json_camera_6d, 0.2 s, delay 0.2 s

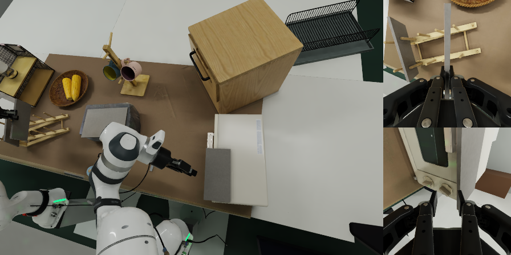R 0 177 695, 82 48 31, 44 -19 -88, 34. L -849 -47 858, -13 19 97, 99 -4 14, 9. Camera 921, -15 -34 -93
{"right": {"position": [0.000, 0.177, 0.695], "rotation": [0.365, -0.855, 0.370, 0.442, -0.191, -0.877], "gripper": 0.034}, "left": {"position": [-0.849, -0.047, 0.858], "rotation": [-0.065, -0.981, 0.185, 0.989, -0.038, 0.142], "gripper": 0.009}}

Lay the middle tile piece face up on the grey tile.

{"right": {"position": [0.003, 0.173, 0.703], "rotation": [0.280, -0.871, 0.403, 0.691, -0.108, -0.715], "gripper": 0.034}, "left": {"position": [-0.768, -0.046, 0.842], "rotation": [0.132, -0.991, 0.030, 0.986, 0.134, 0.103], "gripper": 0.000}}
